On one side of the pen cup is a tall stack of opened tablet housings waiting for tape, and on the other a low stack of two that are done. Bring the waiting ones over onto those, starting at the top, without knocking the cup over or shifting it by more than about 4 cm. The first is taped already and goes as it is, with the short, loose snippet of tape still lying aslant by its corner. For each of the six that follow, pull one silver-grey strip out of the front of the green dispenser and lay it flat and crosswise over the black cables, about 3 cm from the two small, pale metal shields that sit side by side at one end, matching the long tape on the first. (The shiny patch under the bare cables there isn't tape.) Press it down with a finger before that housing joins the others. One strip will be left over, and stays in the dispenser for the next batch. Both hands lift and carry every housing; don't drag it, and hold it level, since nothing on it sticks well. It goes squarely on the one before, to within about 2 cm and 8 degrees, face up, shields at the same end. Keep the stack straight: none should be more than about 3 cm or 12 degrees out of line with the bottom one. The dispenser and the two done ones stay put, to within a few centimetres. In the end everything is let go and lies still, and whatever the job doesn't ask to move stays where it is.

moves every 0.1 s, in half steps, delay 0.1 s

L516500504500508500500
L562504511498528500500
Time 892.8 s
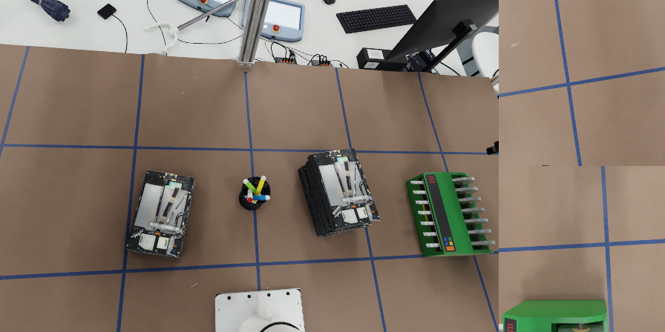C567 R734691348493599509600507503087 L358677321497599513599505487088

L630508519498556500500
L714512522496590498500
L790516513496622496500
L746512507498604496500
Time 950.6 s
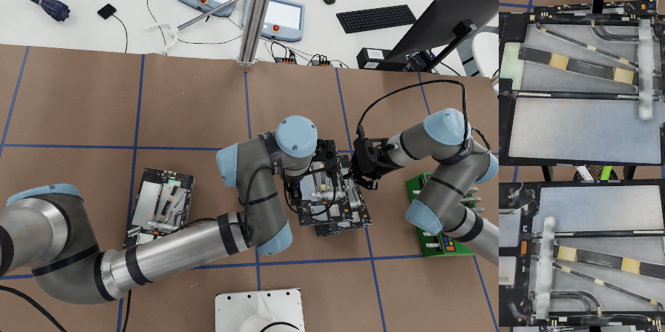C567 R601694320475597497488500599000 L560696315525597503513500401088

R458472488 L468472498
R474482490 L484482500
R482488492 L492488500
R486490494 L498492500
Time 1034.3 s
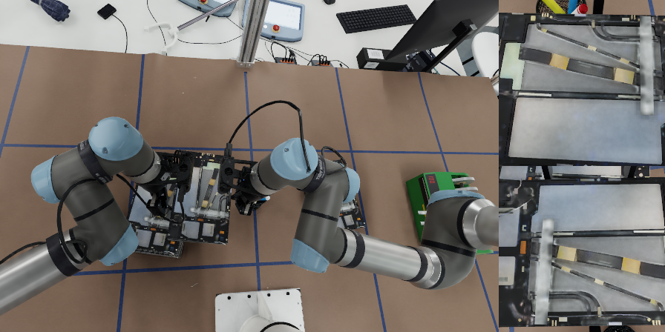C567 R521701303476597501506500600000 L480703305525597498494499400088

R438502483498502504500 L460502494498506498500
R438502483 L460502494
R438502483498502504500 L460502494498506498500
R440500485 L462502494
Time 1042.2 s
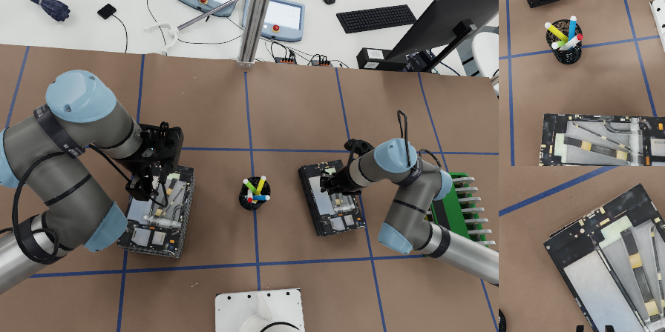C567 R600718318489599503594511468024 L476676307526597497488500401088

R742534489490606494500
R740524481490606494500
R732516473492604494500
R722508466492600492500
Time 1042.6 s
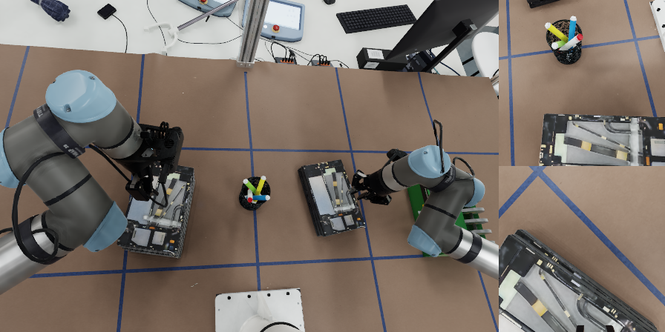C567 R629723317493600502572506431024 L476676307526597497488500401088

R708500460494594494500
R690494456494588494500
R672490456496580494500
R652486456496574494500
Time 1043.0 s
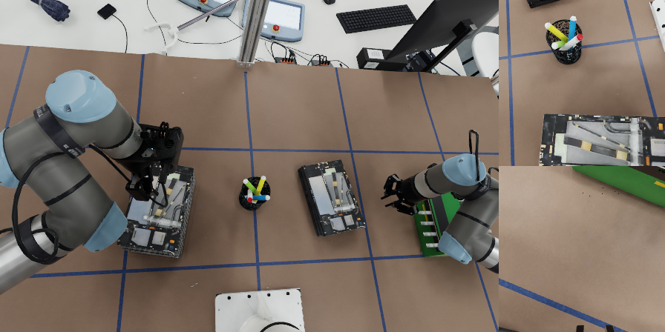C567 R657724312497600501536502407024 L476676307526597497488500401088

R632484459498564496500
R608484463498554496500
R586486469500544498500
R560488479500532498500
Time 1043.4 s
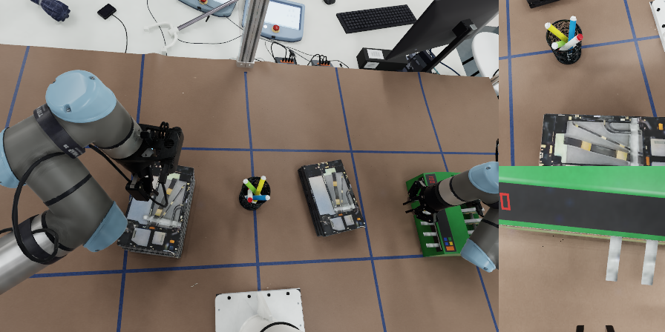C567 R671723307499600500513500401024 L476676307526597497488500401088

R538492486500520498500
R522494492500512500500
R512494496
R506496498
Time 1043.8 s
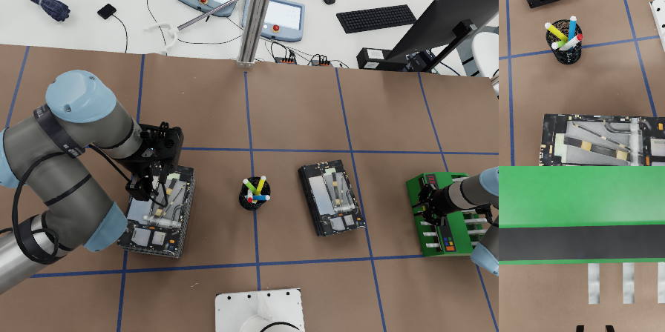C567 R676722305500600500503500400024 L476676307526597497488500401088

R504496500
R502496500
hold
hold
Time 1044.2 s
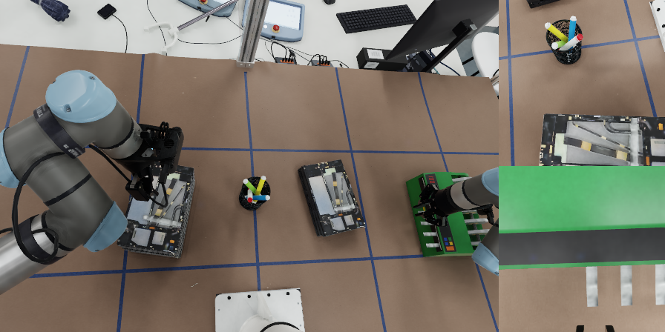C567 R677722305500600500502500400024 L476676307526597497488500401088

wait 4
R508508500
R518516500
R520516500
R530522500
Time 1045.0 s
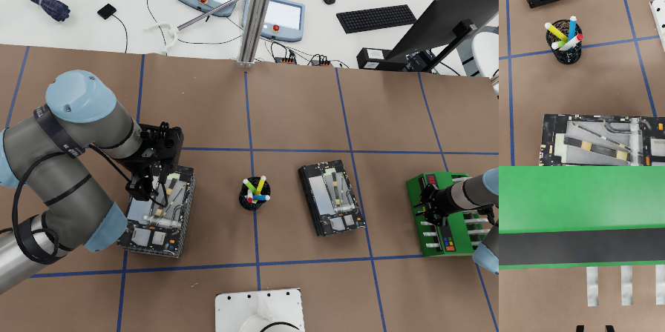C567 R677722305499600500502500400024 L476676307526597497488500401088

R536522500
R532520500
R536520500
R538520500
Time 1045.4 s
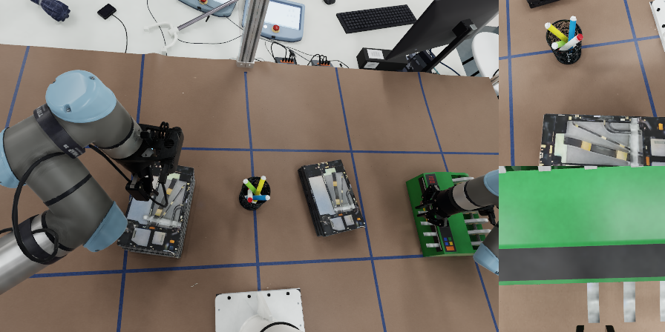C567 R681724305499600500502500400024 L476676307526597497488500401088

R534516500
R528512500
R524508500
R516506500500498498475
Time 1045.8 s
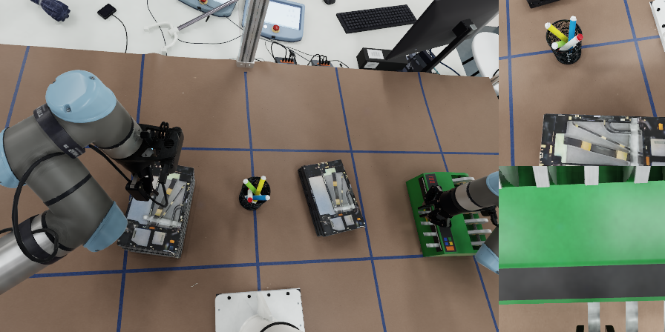C567 R684726305499600500502500400024 L476676307526597497488500401088

R512504500500498498475
R508504500500500498475
R506504500
R494504498500500500490
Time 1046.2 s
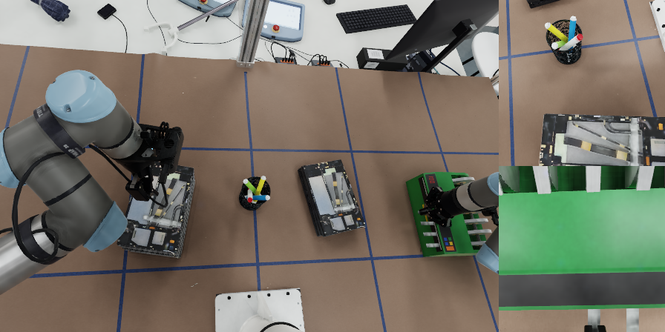C567 R686726305500600500503500400009 L476676307526597497488500401088

R480502498500500500491
R470502498498500500491
R458500498500500500491
R450498499
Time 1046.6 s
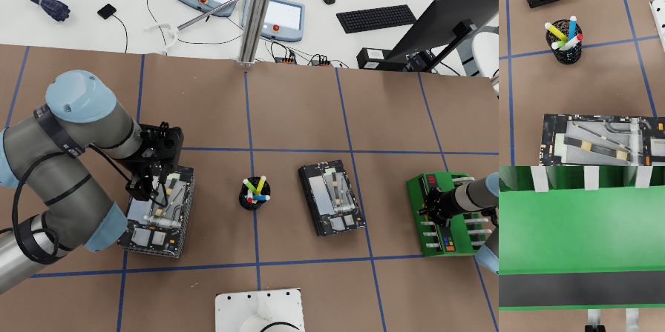C567 R684727305500600500502500400008 L476676307526597497488500401088

R446498499
R446498499
R444498499
R444498499
